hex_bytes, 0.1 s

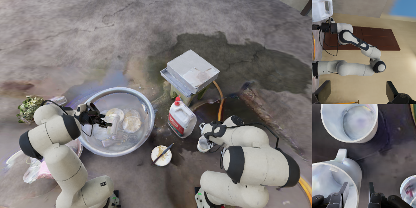R 388 1195 447, -11 99 0, 99 11 -8, 36. L -283 936 491, 92 -28 -25, -26 -96 12, 88. Camera 1282, 0 84 55, 100 0 0

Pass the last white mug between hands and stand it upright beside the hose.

7FD7E36EB80080080096B800800800800800800001
